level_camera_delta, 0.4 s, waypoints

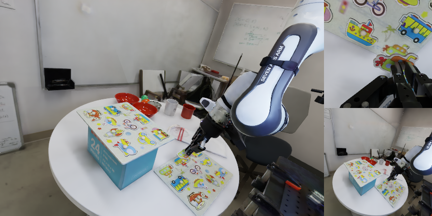R 191 362 459, -30 95 6, -24 -1 -97, 12. Camera 485, 10 42 90, 97 -24 0

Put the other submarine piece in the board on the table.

R469547492502502502489
